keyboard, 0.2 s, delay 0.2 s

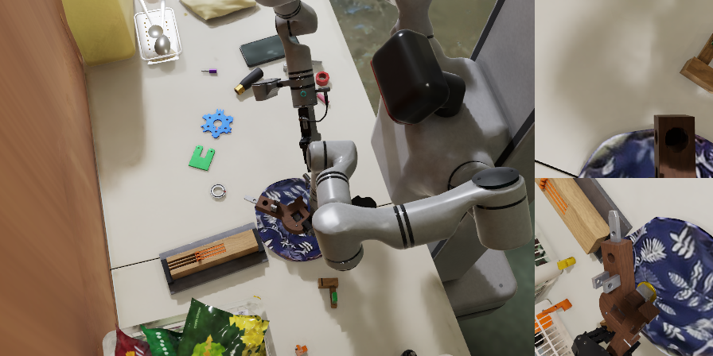R 108 1253 675, 16 65 -75, 37 66 65, 38. L 120 1313 538, 2 100 -4, -81 -1 -58, 29. Camera 1385, 0 89 45, 100 0 0

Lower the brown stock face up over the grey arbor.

R> x1 L> f9 w1 x29
